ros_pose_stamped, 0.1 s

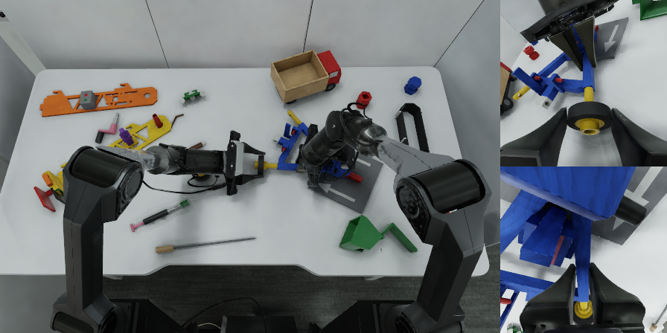R 358 -110 33, 2 30 -95, -100 5 -1, 14. L 361 -8 34, 15 -86 -48, -92 6 -40, 50. Camera 2 -3 847, 40 2 -92, 1 -100 -2
right_pose: {position: {x: 0.3579, y: -0.1102, z: 0.0331}, orientation: {x: -0.680, y: 0.717, z: 0.102, w: 0.112}}
right_gripper: {position: 0.0139}
left_pose: {position: {x: 0.3614, y: -0.0075, z: 0.0342}, orientation: {x: 0.513, y: -0.690, z: 0.457, w: 0.228}}
left_gripper: {position: 0.0498}

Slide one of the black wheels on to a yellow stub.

right_pose: {position: {x: 0.3578, y: -0.1102, z: 0.0330}, orientation: {x: -0.681, y: 0.717, z: 0.102, w: 0.112}}
right_gripper: {position: 0.0000}
left_pose: {position: {x: 0.3613, y: -0.0169, z: 0.0332}, orientation: {x: 0.514, y: -0.688, z: 0.458, w: 0.230}}
left_gripper: {position: 0.0462}
